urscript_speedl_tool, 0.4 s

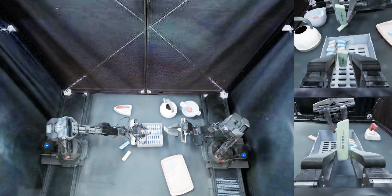R 148 1137 323, -99 15 6, 5 -3 100, 20. L 15 1142 316, 88 46 13, 7 14 -99, 20. Camera 1252, 1 90 44, 100 -1 0

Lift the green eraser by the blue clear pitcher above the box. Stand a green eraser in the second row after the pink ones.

speedl(in_tool([0.000, 0.000, 0.000, 0.00, 0.00, 0.00]), a=5) # right
rq_move(255) # right
speedl(in_tool([-0.020, 0.002, 0.019, -0.01, -0.05, 0.00]), a=5) # left
rq_move(255) # left
